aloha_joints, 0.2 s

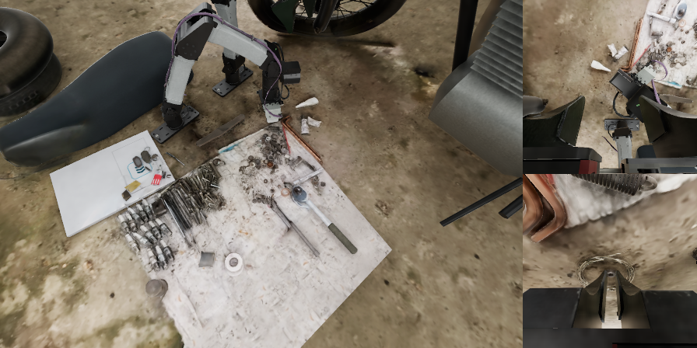R joints 50 118 84 -56 3 88, 219 145 13, 4 -4 -100, -60 -80 1, 13. L joints 10 87 125 -90 4 10, 281 209 362, 61 4 -79, 0 -100 -5, 87. Camera 667 -390 772, -30 34 -89, 74 67 0
[0.182, 1.522, 2.186, -1.577, 0.077, 0.178, 1.00, 0.880, 2.064, 1.463, -0.981, 0.055, 1.528, 0.15]

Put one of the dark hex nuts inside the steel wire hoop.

[0.182, 1.522, 2.186, -1.577, 0.077, 0.178, 1.00, 0.881, 2.044, 1.468, -0.984, 0.055, 1.529, 0.28]
